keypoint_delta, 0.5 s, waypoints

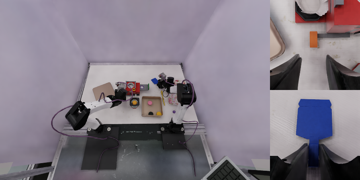R 256 926 625, -43 51 74, 87 1 50, 16. L -119 868 448, 2 65 76, 100 0 -2, 45. Camera 945, 1 86 51, 100 -1 0

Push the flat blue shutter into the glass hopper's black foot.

R500454499514502507486501492 L500500500496500500505500500
